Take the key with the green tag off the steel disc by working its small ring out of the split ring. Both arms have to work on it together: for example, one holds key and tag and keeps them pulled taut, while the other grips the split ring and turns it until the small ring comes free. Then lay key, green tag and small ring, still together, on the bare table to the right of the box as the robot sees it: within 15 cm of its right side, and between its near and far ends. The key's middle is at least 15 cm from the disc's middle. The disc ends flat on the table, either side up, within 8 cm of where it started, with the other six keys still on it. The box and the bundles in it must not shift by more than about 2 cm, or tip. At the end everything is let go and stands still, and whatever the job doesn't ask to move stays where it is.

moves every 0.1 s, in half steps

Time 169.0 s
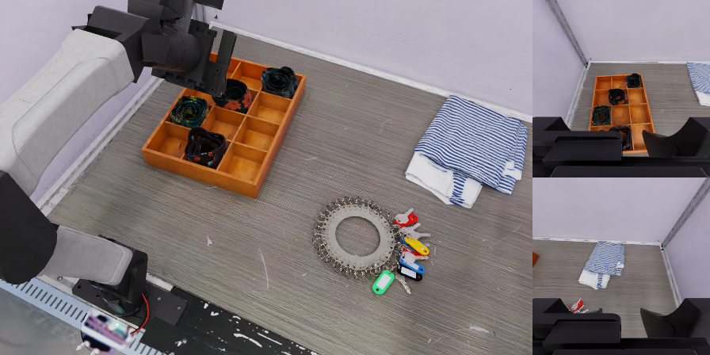C555 R618625332526566570594500465073 L476626386526568569593502463074

R492506497498502501460 L505502497500504500460
R484510494496502502460 L513504494500508500460
R465524488495506503473 L526512485500520500460
R450538479492510506495 L536520478500530500462
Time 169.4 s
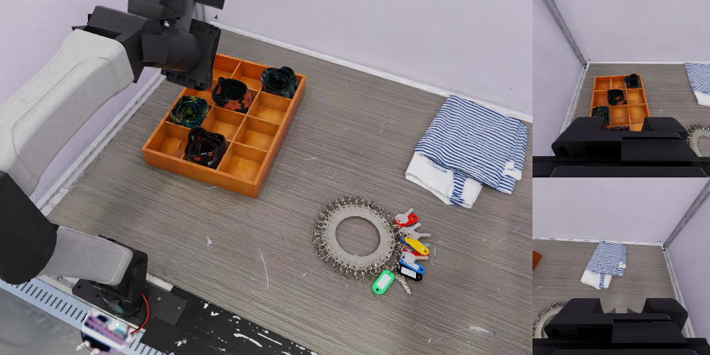C555 R614625332526566571594500466029 L477625386529567568592501460009

R439554469486514509511 L550528470498540501483
R436566464483518510500 L555540463497546504500
R450564464482520509500 L548542466495540504500
R450568460480522509500 L550544465495540504500
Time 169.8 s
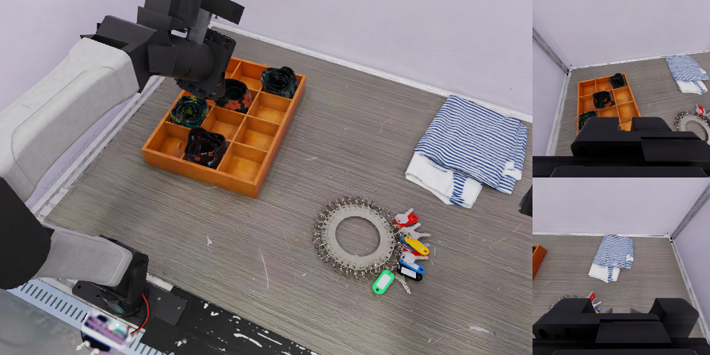C555 R603631331525569568593502463034 L485628382541567562583501444000

R448568456479524508500 L550540465495542504500
R452564459481522507500 L544538468497540504500
R450566455479522508500 L546542467495542504500
R451568453479524508500 L550548465495544504500
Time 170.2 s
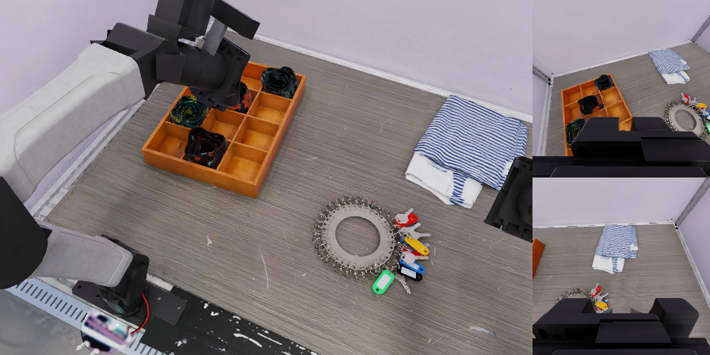C555 R593637328526574562591504458034 L491630378552566554571502430000

R456564454480522505500 L546546467495540504500
R452568454478522506500 L548552466494542505500
R452572454476524505500 L550556465492542506500
R458570458478522504500 L544554468492538506500
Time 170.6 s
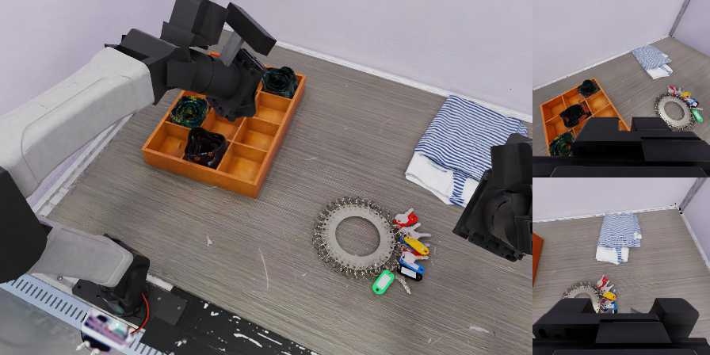C555 R583642325526578558588506453034 L499632374561566543556502417000

R454576455475522503500 L547554464492540506500
R453576452475522503500 L546554462494544505500
R457568456477520502500 L544552466494540505500
R454572455477522502500 L545554463494542505500
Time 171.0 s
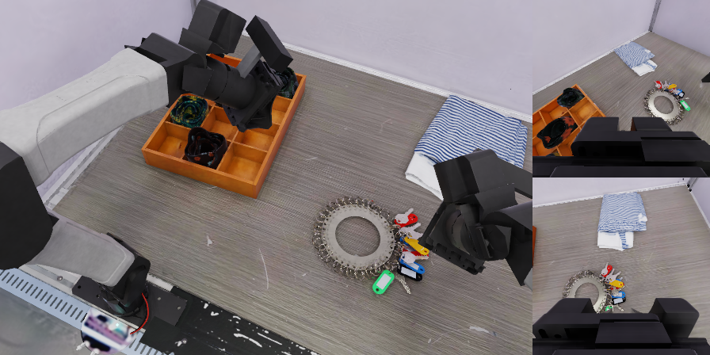C555 R573650321525583550585506448034 L506636370568567531540502408000

R454572455479524501500 L545554461495544507500
R461566456479520499500 L542552462495540507500
R459568455478520500500 L544552461494542505500
R457568456479522501500 L546548462495542504500
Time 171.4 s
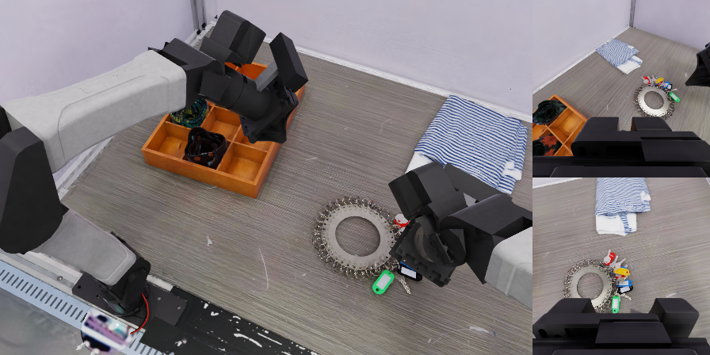C555 R563657318525587543581505442034 L512641366571568517522501402000

R463562460480520501500 L540542468497538504500
R461558461482518500500 L549540463497544504500
R460554463483518501500 L555536463498548501500
R466548465485516501500 L564538458498554501500
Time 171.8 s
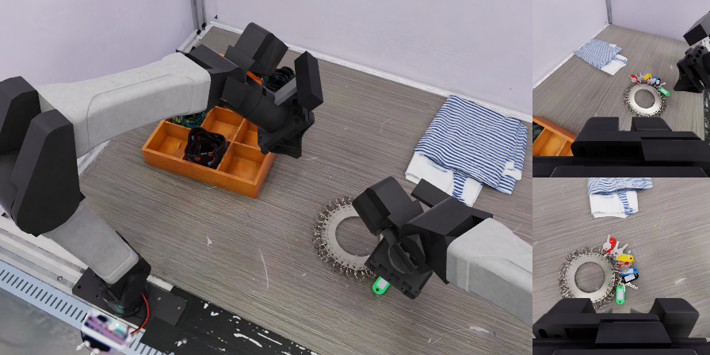C555 R555664314526589536578503437034 L520646361573569501502501400000

R473540471485514501500 L564542454496556502500
R487526477489512501500 L561548451497556504500
R497516484491508500500 L560554449495554504500
R502512486493506499500 L556562446495552504500
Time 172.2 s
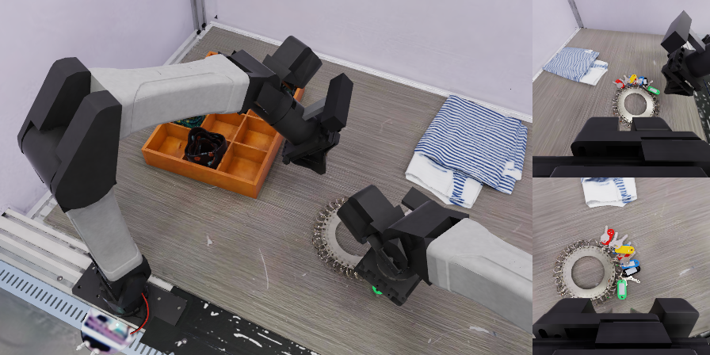C555 R553667313527590533575502434034 L531651356571569483475501403000

R502510486492504497500 L554568446495550504500
R502510486492502497500 L534554459495536504500
R502510486492502497500 L529550464495530504500
R503510488492502497500 L527544467495528503500
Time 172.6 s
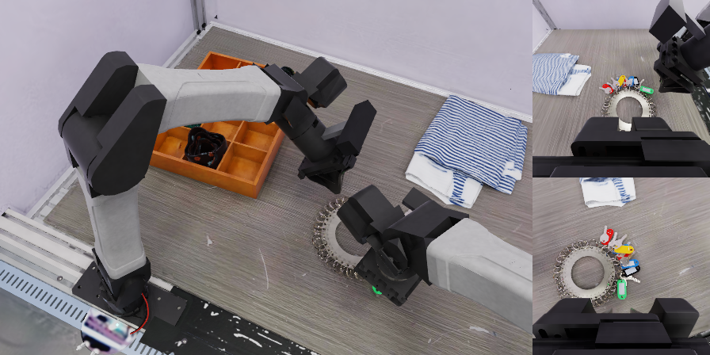C555 R553667313527590533574503433034 L538658351566569470459501409000

R503510488492500497500 L531546467496528502500
R503510488492500497500 L521542470495522504500
R502510486492500497500 L515540471495520504500
R503510488492500497500 L513534476495518504500
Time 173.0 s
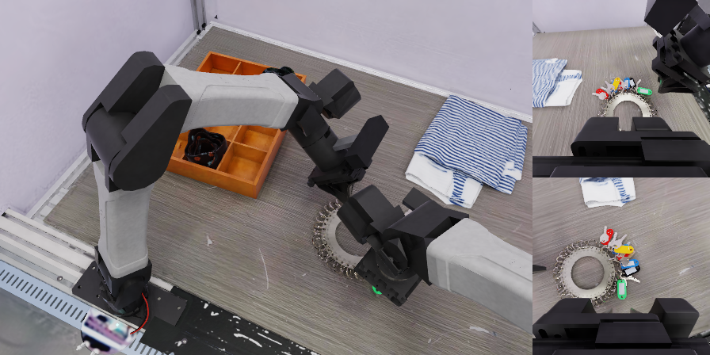C555 R553667313527590533574503433034 L542662348563569464450501414000

R503510488492500497500 L514532478495516504500
R503510488492500497500 L511534477494514505500
R503510488492500497500 L506534475493514508500
R503510488492500497500 L502530477493512508500
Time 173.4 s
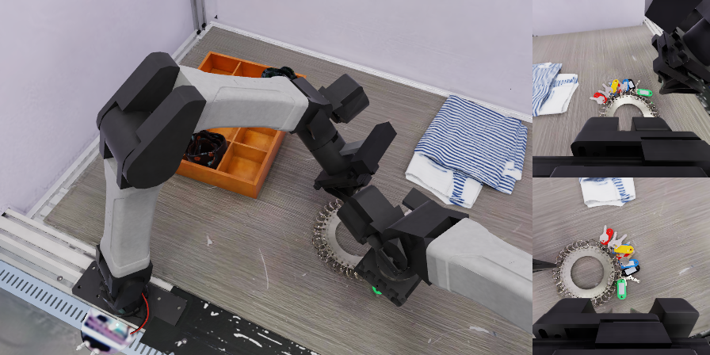C555 R553667313527591533574502433034 L545664347561569461445502416000

R503510488492500497500 L503530479495512507500
R502508490495500498500 L500530478494512505500
R501504493 L502532477492512506500
R500502496 L499530479493510508500
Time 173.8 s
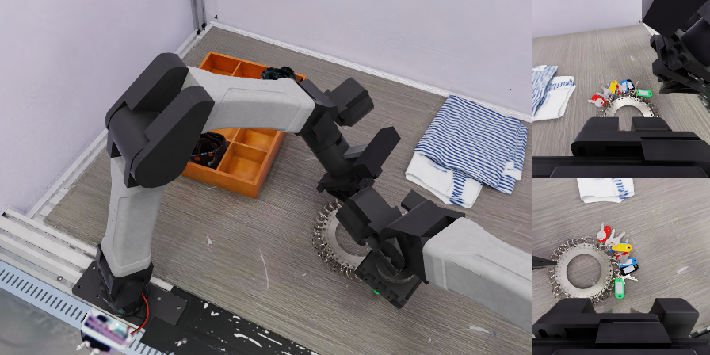C555 R553668312528591530574500433034 L547665346560569459442502418000

L498526481493506508500
L493522481495506507500
L492522484495504507500
L492522484495504507500
L492522484495504507500
L492522484495504507500
L490522485495504507500
L491522486495504507500
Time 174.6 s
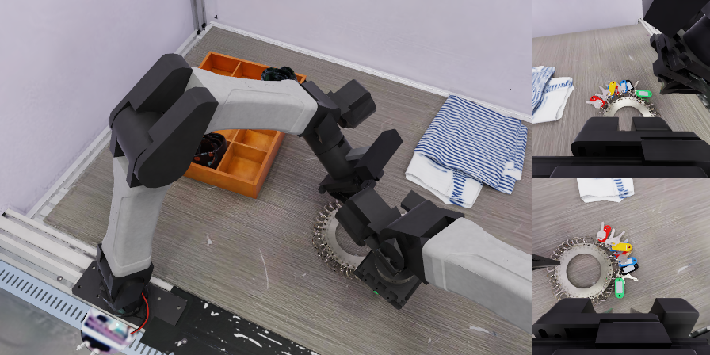C555 R553668311528591530574500433034 L547666346560569458441502419000

L491520486495504507500
L491520486495502507500
L492520488494502505500
L492518488494502505500
L492518488494502505500
L492518488494502505500
L492518488494502505500
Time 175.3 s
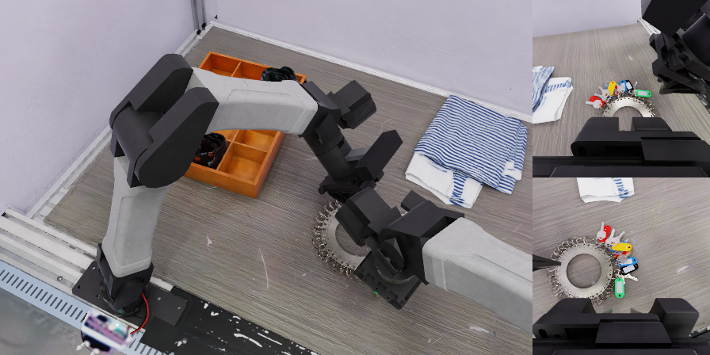C555 R553668311528591530574500433034 L547666345559569458441501419000

L492518488494502505500
L491518491495502507500
L491516491496502506500
L493510495
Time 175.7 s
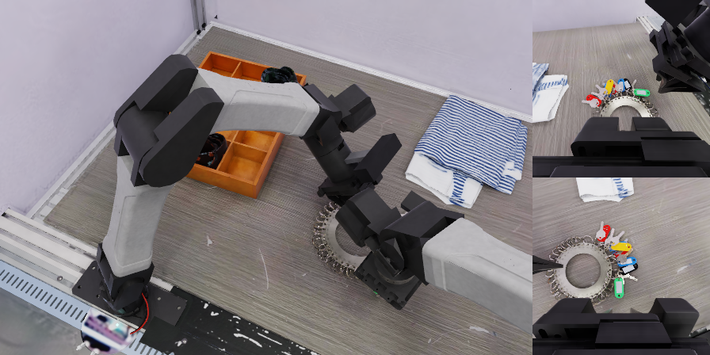C555 R553668311528591530574499433034 L546668345558569456441498420000

L496504495
L498502496
L498502496
L498502496
hold
R502504504 L496506500
R503508507500498500500 L493510503
R509520514500494500500 L485518510
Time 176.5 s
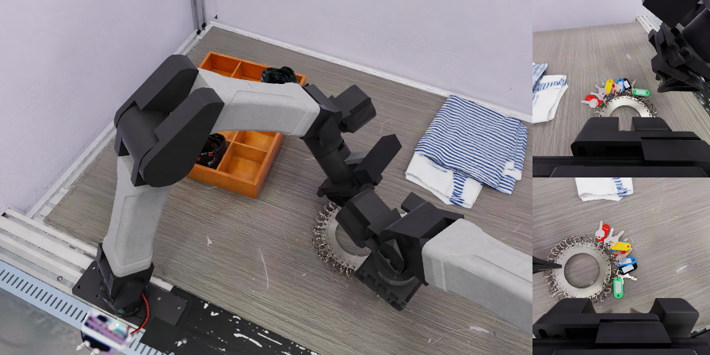C555 R553669311528591530574499433034 L546668344557569456440499420000

R510530522500490500500 L479526517
R514538529500488500500 L470536521
R515542535503486501500 L465544528499496503500
R510540535504488503500 L464544531
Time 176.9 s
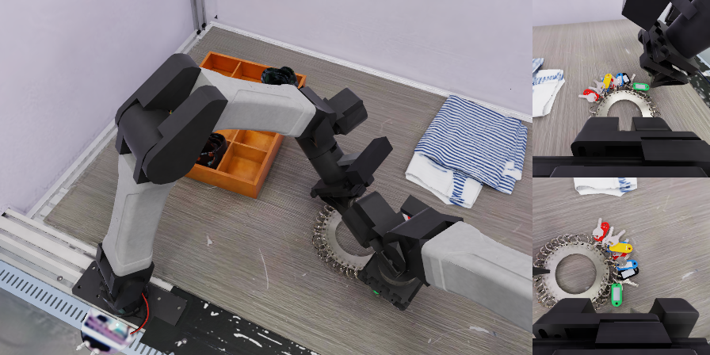C555 R556674312528592529577498436034 L543672346556569455440497420000

R507536534504488503500 L472540529
R502526532505492502500 L479532526
R500522527505494502500 L484528523
R499514521503496501500 L488520517
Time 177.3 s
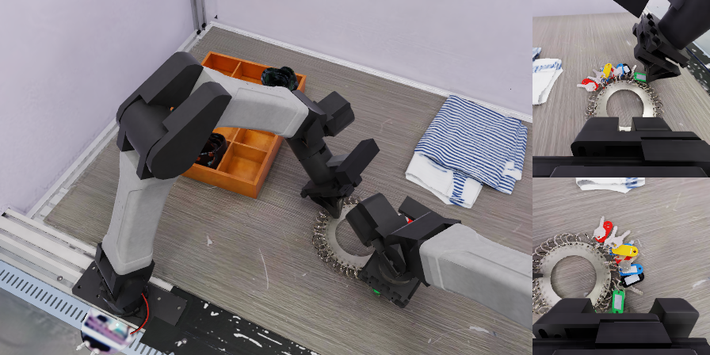C555 R557678315526591531579499438034 L539676349556569455440496420000

R501510517 L490520516
R502508514 L486522518
R502508514 L484526519
R502508514 L481530520
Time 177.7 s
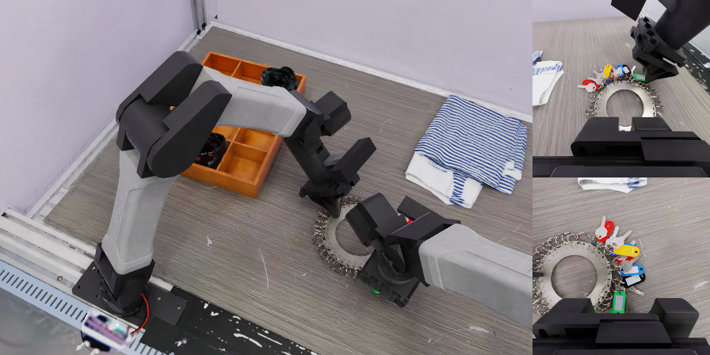C555 R557678315526591531579499439034 L539677349558567454439498421000

R502508514 L477534522
R502508514 L477534522504496505500
R502508514503498501465 L476536520503496507500
R502508514503498501465 L475538521504496509500
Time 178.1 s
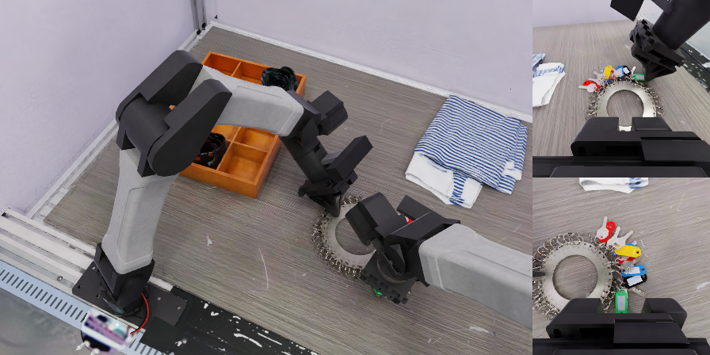C555 R556678316525591532579500439021 L539677350559565453439499421000

R507508510499498498479 L476536518504496509500
R506508508499500498482 L476536518505494511500
R505508506499500498482 L476536518506494513500
R505508506499500498482 L476536518506494513500
R506508508 L476536518506494513500
R505508506 L476536518506494513500
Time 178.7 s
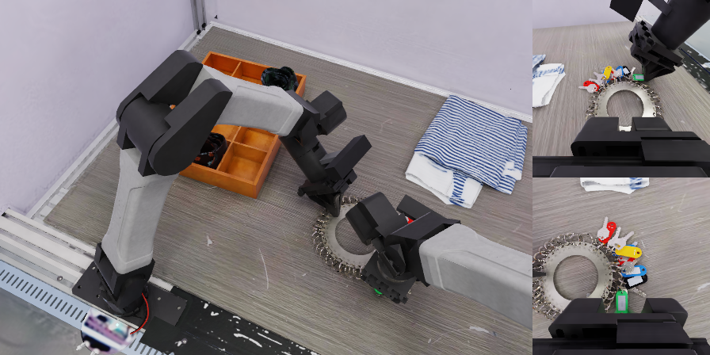C555 R556678316525591533579500439018 L539677350560564452438499421000

R505508506 L476536518506494513500
R505508506 L476534516506494513500
R505508506 L476534516506494513500
R505508506 L476534516506494513500
R505508506 L476534516506494513500
R505508506 L476534516506494513500
R505508506 L476534516506494513500
R505508506 L476534516506494513500
R508504507498502501490 L476534516506494513500
R508502507497502504490 L476534516506494513500
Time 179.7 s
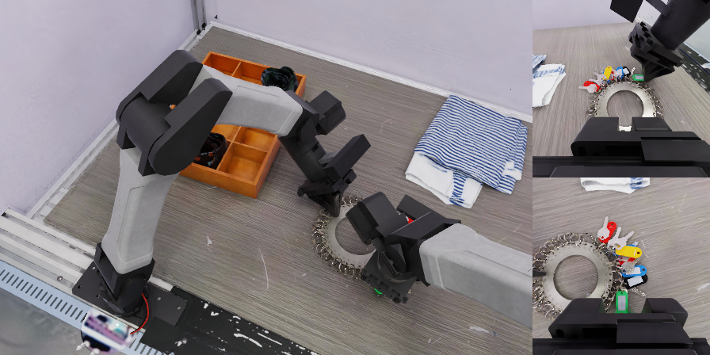C555 R556678316524591532579500439018 L539677350560564452438499421000

R511494508494504510490 L476534516506494513500
R510486506493506517490 L476534516506494513500
R512474506489506523490 L476534516507494514500
R509462505487508528490 L476534516507494514500
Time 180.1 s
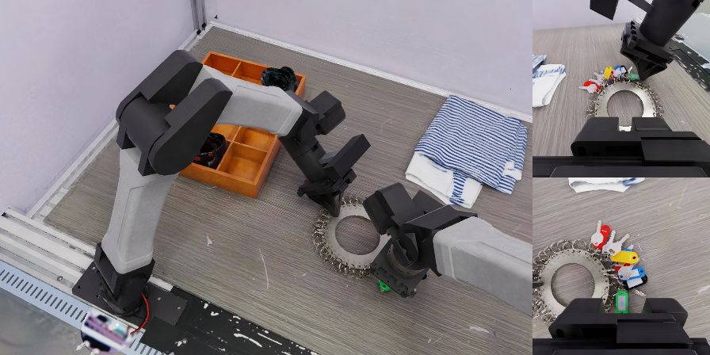C555 R559678318519594527576504435018 L539677350561563452438499421000

R504454505487506533490 L476534516507494514500
R499446507490506534490 L476534516507494514500
R490442511492504535490 L476534516507494514500
R484438517494504534490 L476534516507494514500
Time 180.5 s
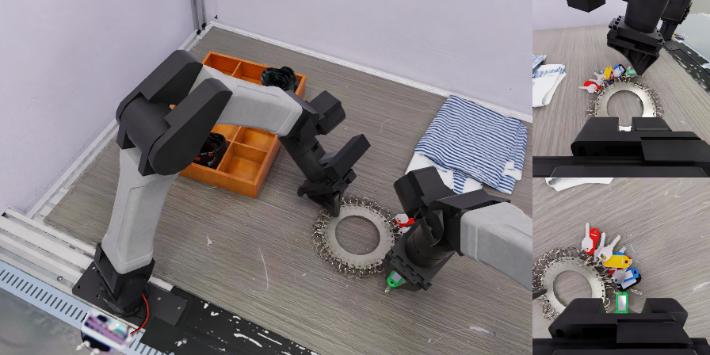C555 R561674319506598518570509429018 L539677350561563452438499421000

R479440521494504534490 L476534516507494514500
R479444521493504532490 L476534516507494514500
R477454522494504529490 L476534516507494514500
R478464519492504524490 L476534516507494514500
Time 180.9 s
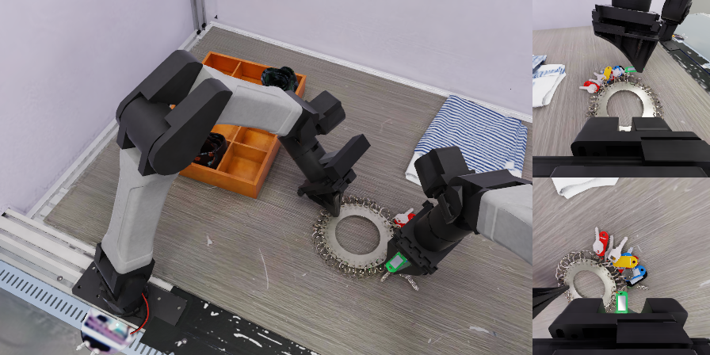C555 R559668322492599515565517426018 L539677350561563452438499421000

R480470518493502519490 L476534516507494514500
R478470524496502515490 L476534516507494514500
R478474528501500511490 L476534516507496514500
R476476534503500510490 L476534516507496514500
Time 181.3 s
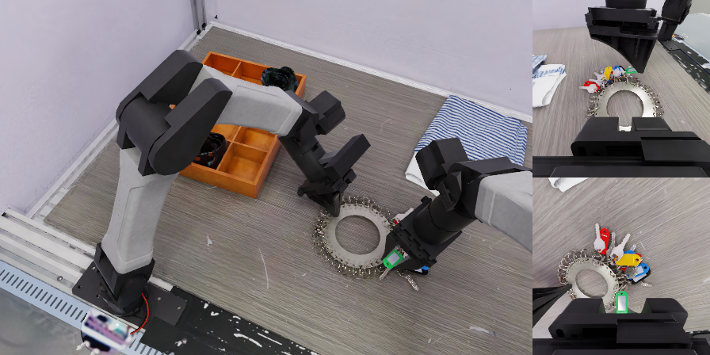C555 R558667323488599510564515424018 L539677350561563452439499421000

R472480538506500508490 L476534516507496514500
R472482540507500505490 L476534516507494514500
R473488537507502505490 L476534516507496514500
R471490536507502505490 L476534516507496514500
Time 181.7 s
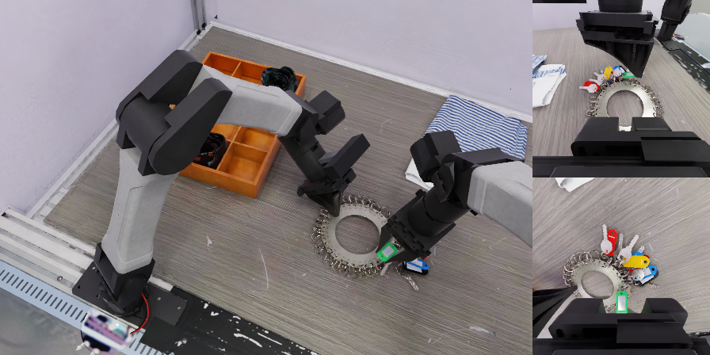C555 R556667327487599509563516424018 L539677350561563452438499421000

R471492536509502505490 L476534516507496514500
R471492536509500505490 L476534514507496514500
R472492538509500505490 L476534514507494514500
R474494539509502505490 L476534516507494514500
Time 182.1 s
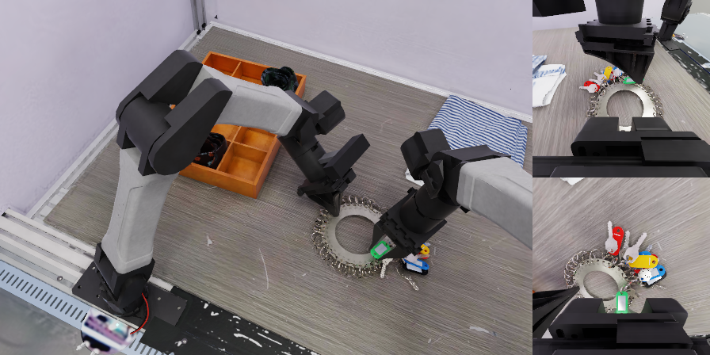C555 R554669329486599508563515424018 L539677350561563452438499421000

R475494536511502504490 L476534514507494514500
R473494537511502504490 L477534513507496514500
R472496538511500504490 L477534513507496514500
R469496541511500504490 L477534513507496514500
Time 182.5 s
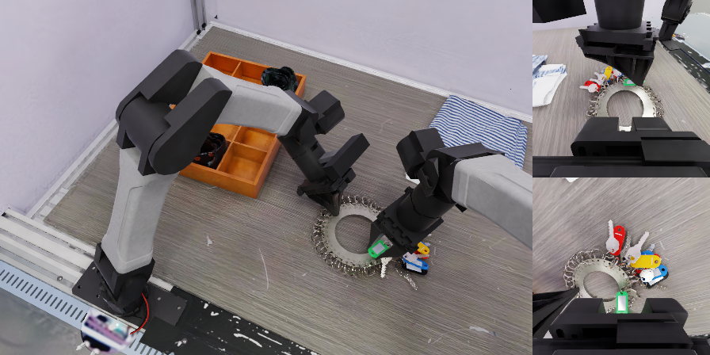C555 R553669329487599507563514424018 L539677350561563452439499421000

R470496543513500505490 L477534513507496514500
R470496543513500505490 L477534511507496514500
R471494545516500506490 L478534510507496514500
R472494544516500506490 L478534510507496514500
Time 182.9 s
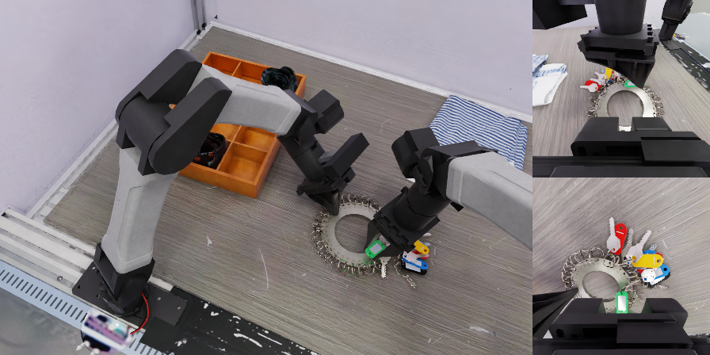C555 R552670329487599506563512423018 L539677351561563452439499421000

R472492544516500506490 L478534510507496514500
R474492543516500506490 L478534510507496514500
R474492543516500506490 L478534510507496514500
R474492543516500506490 L478534510507496514500
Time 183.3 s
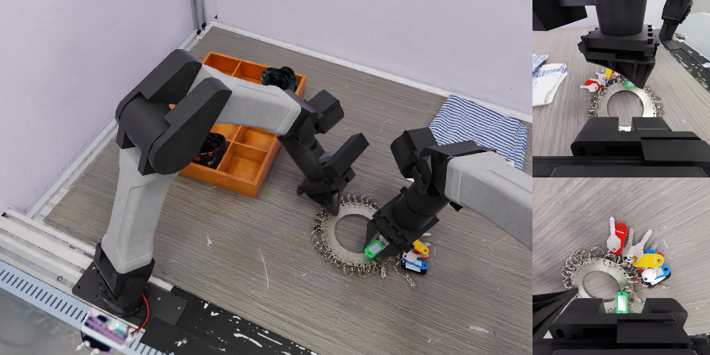C555 R552670329487599505563512423018 L539677351561563452439499421000

R475492545516500506490 L478534510507496514500
R476492543518500505490 L478534510507496514500
R476490543518500505490 L478534510507496514500
R476490543519500507490 L478534510507496514500
R476492543519500507490 L478534510507496514500
R476490543519500507490 L478534510507496514500
R476490543519500507490 L478534510507496514500
R477490544519500507490 L478534510507496514500
R477490544519500507490 L478534510507496514500
R476490543519500507490 L478534510507496514500
R476490543519500507490 L478534510507496514500
R477490544519500507490 L478534510507496514500
R476490543519500507490 L478534510507496514500
R476490543519500507490 L478534510507496514500
R477490544519500507490 L478534510507496514500
R476490543519500507490 L478534510507496514500
R477490544519500507490 L478534510507496514500
R476490543519500507490 L478534510507496514500
R476490543519500507490 L477534509507496514500
R476490543519500507490 L478534510507496514500
R476490543519500507490 L478534510507496514500
R475490545519500507490 L477534509507496514500
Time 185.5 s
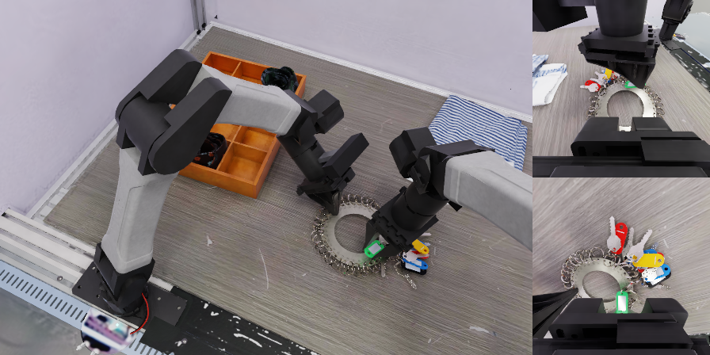C555 R551670330488599505563512423018 L539677351561563452439499421000

R473490546520500508490 L478534510507496514500
R470490550521500512490 L478534510507496514500
R466488554522500514490 L479534508507496514500
R463488557526500517490 L479534508507496514500
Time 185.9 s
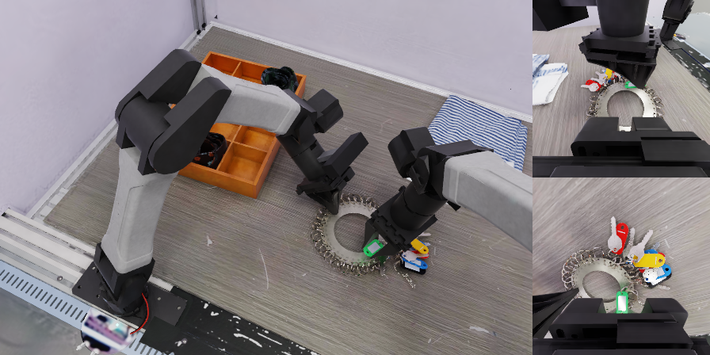C555 R551670330488599506563512423018 L539677351561563453439500421000

R460488559527500518490 L478534506507496514500
R456488561527498520490 L478534506507496514500
R452488563528498522490 L480534505505498515500
R450486562529498524490 L480534501505498515500
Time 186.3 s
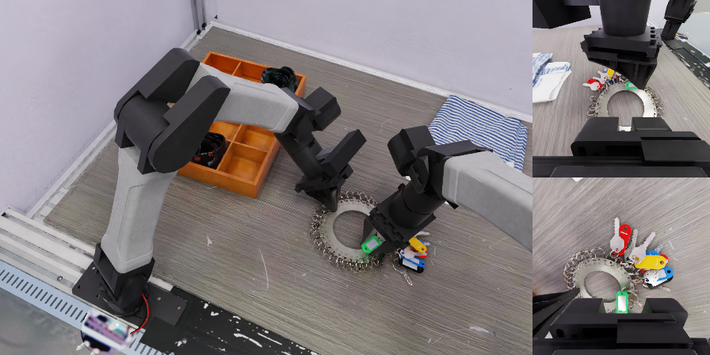C555 R551670332487599509562515423018 L538677353562563454440500420000

R446486563530498526490 L481534498505498515500
R445486562530496526490 L481534498505498515500
R443484562530496526490 L483534497505500515500
R445484562530496526490 L483534497505500515500
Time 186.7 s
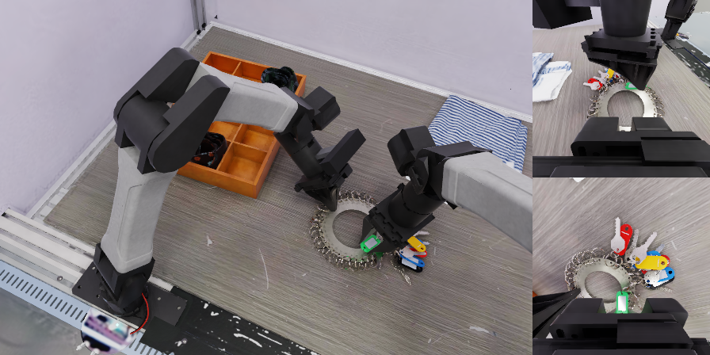C555 R550671333487599510561516422018 L538677353562563454441500420000

R447484561530496526490 L482534495505500515500
R447482561530496526490 L482534495505500515500
R447482561529494524490 L482534495505500515500
R448482558529494524490 L482534495505500515500
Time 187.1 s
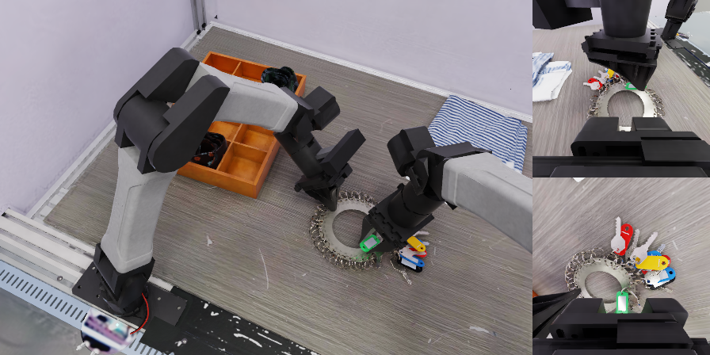C555 R550671333486599510561517422018 L538677353562563454441500419000

R448482558529494524490 L482534495505500515500
R448482558529494524490 L482534495505500515500
R448482558529494524490 L484534494505500515500
R452480556526494523490 L482534495505500515500
R453478554526494523490 L484534494504500513500
R458474547525494519490 L484534494505500515500
R464470541522492518490 L484532494505500515500
R470464534520492515490 L484534494505500515500
R475460527518492514490 L484534494504500513500
R482456522514492511490 L482532495504500513500
R487450515512490507490 L484534494505500515500
R492448511510490506490 L484534494505500515500
R496446506508492503490 L484534494505500515500
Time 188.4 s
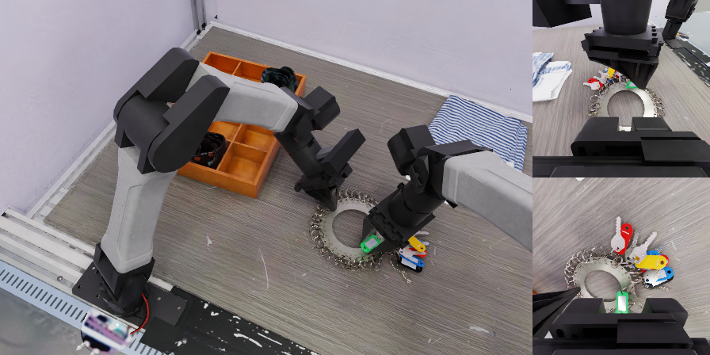C555 R550670332487599509562515423018 L538677353562563454441500419000

R499446503504494500490 L482534495505500515500
R504448498504494498490 L482534495505500515500
R506452495503496496490 L482534495505500515500
R509456491503496496490 L484534494505500515500
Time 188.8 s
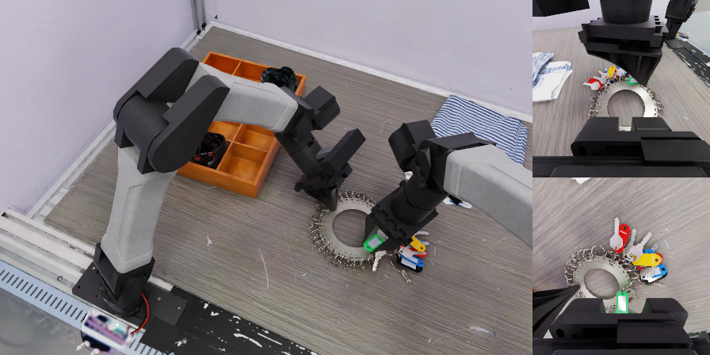C555 R551667331488599506563512423018 L538677353562563454441500419000

R511460490503496496490 L484534494505500515500
R514462487505496497490 L482534495505500515500
R515462489505496497490 L482534495505500515500
R517462485505496497490 L482534495505500515500
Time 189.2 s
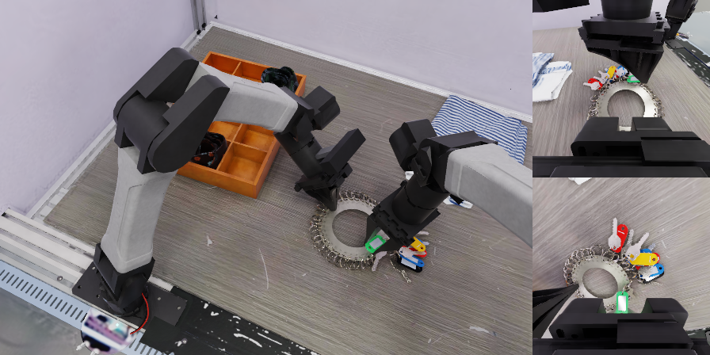C555 R551667330489599506564511424018 L538677353562563454441500419000

R520464482505496497490 L482534495505500515500
R520466482506496499490 L482534495505500515500
R517468481 L482534495505500515500
R516472483 L482534495505500515500
